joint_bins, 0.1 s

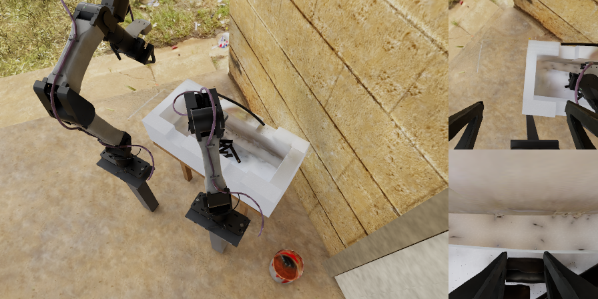R joints 42 119 50 3 26 42, 331 -7 410, 56 -8 -83, -9 -100 3, 39. L joints 13 73 91 -79 6 12, 272 255 767, 49 0 -87, 0 -100 0, 90. Camera -252 -374 1401, 45 26 -85, 50 -87 0

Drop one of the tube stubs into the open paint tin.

129 124 127 125 129 129 106 124 125 122 131 126 124 240
